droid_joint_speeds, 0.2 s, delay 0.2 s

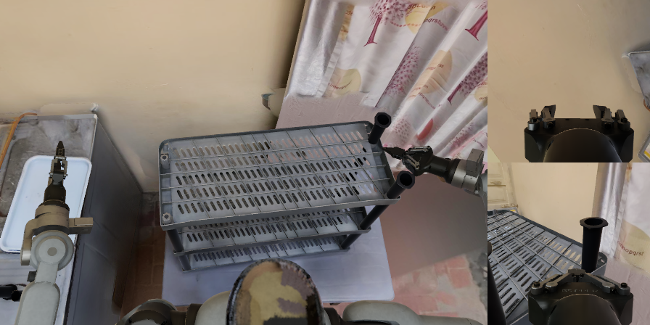R joints -71 -3 30 88 75 -6 -60, 497 -361 554, 52 78 -35, 83 -56 0, 0. L joints 136 -42 -103 -131 41 6 24, 439 541 588, 97 21 -15, -23 42 -88, 63. Camera -48 53 1510, 45 -1 -89, 2 -100 2

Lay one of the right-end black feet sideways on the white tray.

[0.00, 0.00, 0.00, 0.00, 0.00, 0.00, 0.00, 1.00, -0.03, 0.03, 0.02, -0.05, 0.00, 0.04, 0.04, 0.38]
